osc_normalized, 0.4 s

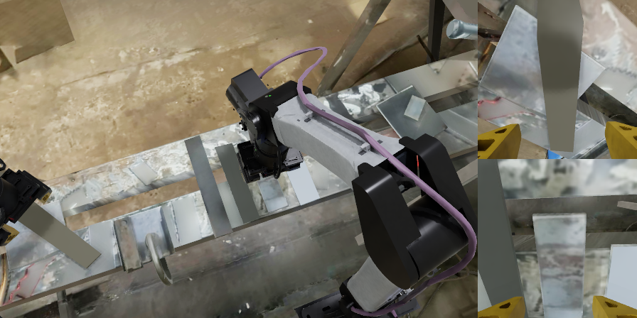R 289 -171 49, 1 1 -100, -6 -100 -1, 46. L 351 259 89, -1 0 -100, 58 -81 0, 60. Camera 39 -17 804, 36 -14 -92, -36 -93 0

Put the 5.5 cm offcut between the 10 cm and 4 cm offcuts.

[0.036, -0.302, 0.123, 0.002, 0.012, -0.183, 0.04, 0.000, 0.000, 0.000, 0.000, 0.000, 0.000, -0.27]
